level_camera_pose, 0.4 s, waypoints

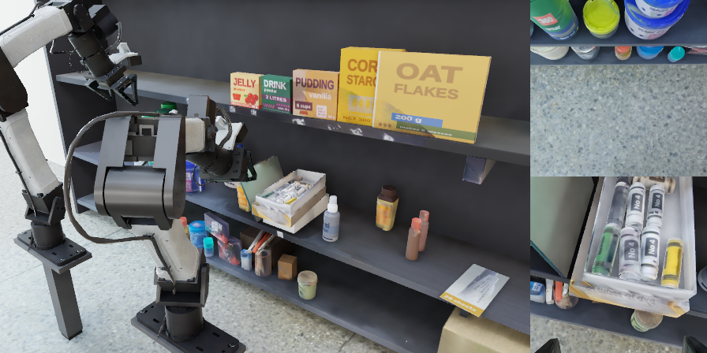R -49 376 869, 46 60 65, 88 -21 -43, 51. L -377 254 1095, 29 89 36, 80 -2 -60, 98. Camera 565, 0 40 92, 100 0 0
R488594467546560565588479457051 L406563524529589536580498440098

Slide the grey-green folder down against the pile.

R481603486557526578581470450050
